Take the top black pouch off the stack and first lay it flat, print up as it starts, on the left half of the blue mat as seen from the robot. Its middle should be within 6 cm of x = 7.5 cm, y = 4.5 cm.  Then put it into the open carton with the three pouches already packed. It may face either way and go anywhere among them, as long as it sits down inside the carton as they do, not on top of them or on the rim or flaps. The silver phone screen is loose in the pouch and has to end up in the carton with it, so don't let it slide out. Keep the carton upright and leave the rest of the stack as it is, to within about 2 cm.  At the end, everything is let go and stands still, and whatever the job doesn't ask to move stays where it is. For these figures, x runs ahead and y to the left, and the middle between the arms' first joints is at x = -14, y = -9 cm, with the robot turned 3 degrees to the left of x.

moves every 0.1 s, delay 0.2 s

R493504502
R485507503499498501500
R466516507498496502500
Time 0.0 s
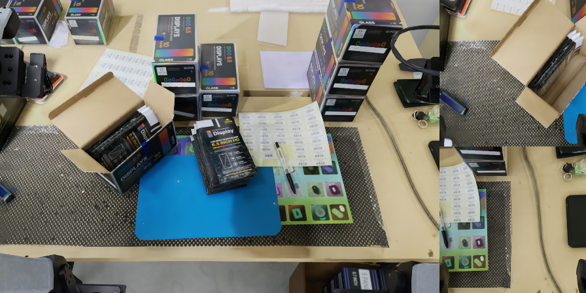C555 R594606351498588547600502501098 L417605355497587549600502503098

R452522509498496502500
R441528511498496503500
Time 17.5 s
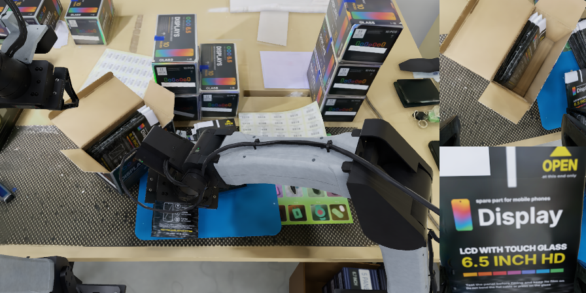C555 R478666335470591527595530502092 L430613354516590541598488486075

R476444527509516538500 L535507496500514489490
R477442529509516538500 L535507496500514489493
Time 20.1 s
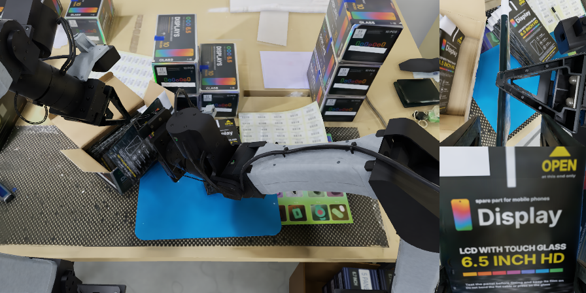C555 R465640354431538561534592480092 L455621353550583526582463457046

R499505499
R500505499
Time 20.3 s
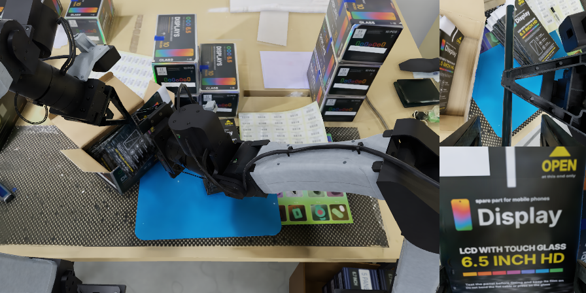C555 R465638354430536562532593481092 L455621353550582526582463457046

R499505499
R500505499
R500505499
R500505499
R500505499
R500505499
R500504499
R500504499 L502509501500501500495
R499504499 L504518501500503500495
R499503499 L506523500500503500491
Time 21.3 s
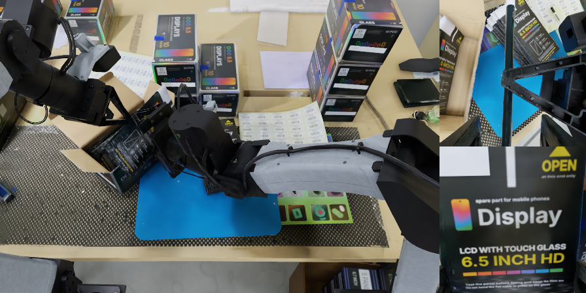C555 R465638354430537562532593481092 L455622353550583526582463457045

R499502500 L507521500502503499493
L508516501503502499492
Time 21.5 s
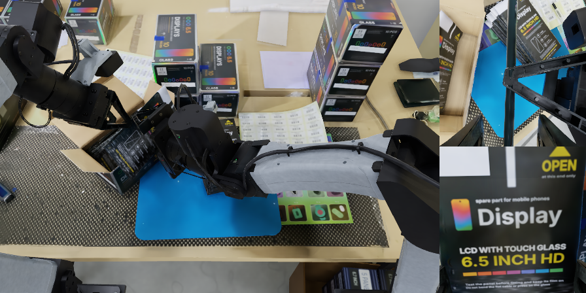C555 R465638354431537562533593481092 L455625353550583523582463457040

L508514500504501499495
L506504501505500499500
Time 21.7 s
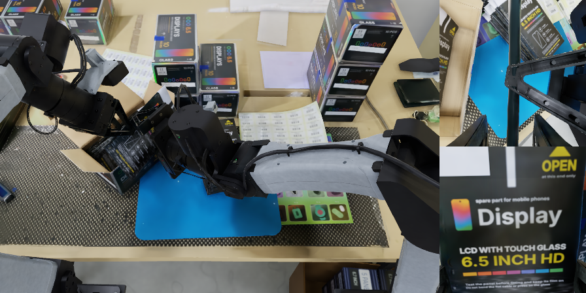C555 R465639354431538561533592481092 L456630352551584521581462456034

L503498502505499499500
L500491503505498499495
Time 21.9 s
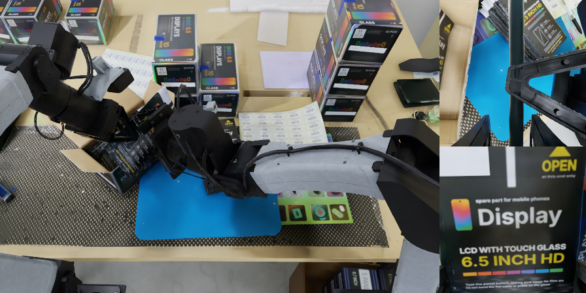C555 R465639354431538561533592481092 L458634352551584520580462455031

L499492501504498499495
L499492500503498499490
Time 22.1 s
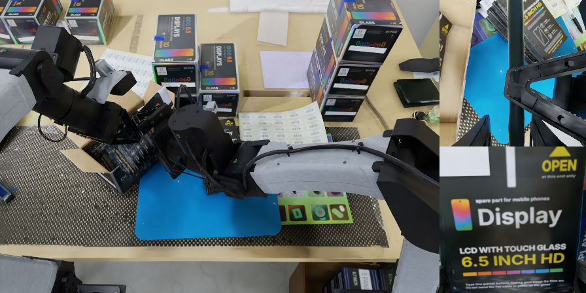C555 R465639354431538561533592481092 L458635352551583521580462454030

L499492500503498499490
L499494499502498499490
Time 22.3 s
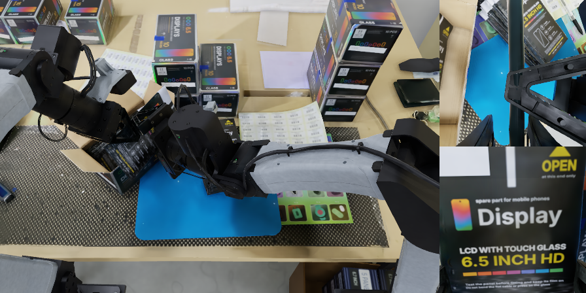C555 R465639354431538561533592481092 L458634352551583521580462454025

L499497500501499500491
L499500500500499500492
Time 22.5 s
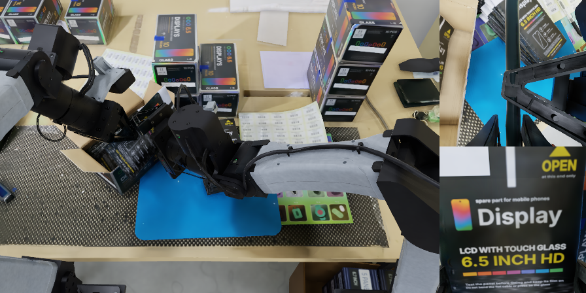C555 R465639354431538561533592481092 L458633352551583523580463453017

L499501500500499500494
L499501501500499501495
